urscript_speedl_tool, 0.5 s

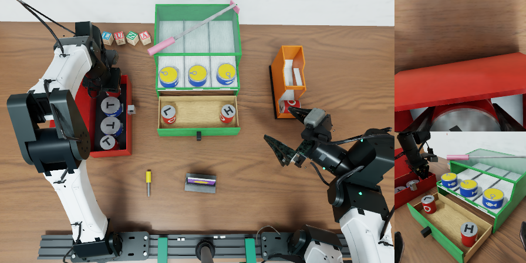R 207 550 204, -72 21 66, 67 -1 74, 94. L -260 743 397, 1 99 13, 100 0 -8, 44. Camera 785, 2 95 32, 100 -3 0

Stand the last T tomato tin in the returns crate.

speedl(in_tool([0.000, 0.000, 0.000, 0.00, 0.00, 0.00]), a=5) # right
rq_move(0) # right
speedl(in_tool([-0.001, -0.001, 0.001, 0.02, 0.00, 0.00]), a=5) # left
rq_move(95) # left
